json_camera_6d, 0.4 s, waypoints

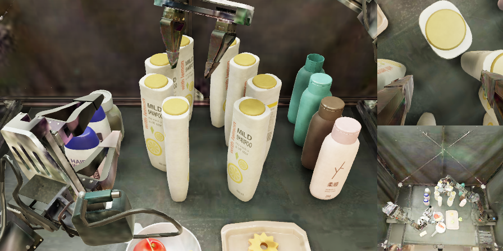R 5 -94 578, -21 94 28, -88 -31 37, 52. L -103 -7 449, 47 -63 62, -20 -76 -61, 52. Camera 577, -1 -75 -66
{"right": {"position": [0.005, -0.094, 0.578], "rotation": [-0.431, 0.171, -0.886, -0.878, -0.306, 0.368], "gripper": 0.052}, "left": {"position": [-0.103, -0.007, 0.449], "rotation": [-0.859, -0.162, 0.485, -0.202, -0.763, -0.614], "gripper": 0.052}}

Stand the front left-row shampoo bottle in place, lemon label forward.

{"right": {"position": [0.013, -0.090, 0.579], "rotation": [-0.287, 0.197, -0.937, -0.948, -0.201, 0.248], "gripper": 0.052}, "left": {"position": [-0.103, -0.007, 0.449], "rotation": [-0.860, -0.162, 0.485, -0.202, -0.763, -0.613], "gripper": 0.052}}
